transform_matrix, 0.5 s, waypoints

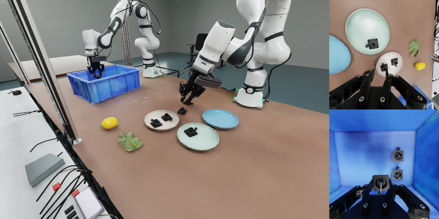R 569 -546 127, 2 1 -100, 100 8 2, 54. L 528 338 166, 13 -34 -93, 85 -44 28, 40. Camera 1082 696 479, -64 -59 -49, -67 74 0
right matrix: -0.084 0.996 0.017 0.569 0.996 0.084 0.007 -0.546 0.006 0.018 -1.000 0.127; gripper: 0.054
left matrix: 0.506 0.852 0.133 0.528 0.831 -0.440 -0.340 0.338 -0.231 0.283 -0.931 0.166; gripper: 0.040

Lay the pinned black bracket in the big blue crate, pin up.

right matrix: -0.074 0.997 -0.002 0.571 0.997 0.074 -0.005 -0.556 -0.005 -0.002 -1.000 0.068; gripper: 0.014
left matrix: 0.368 0.930 0.004 0.546 0.929 -0.368 -0.033 0.380 -0.029 0.016 -0.999 0.115
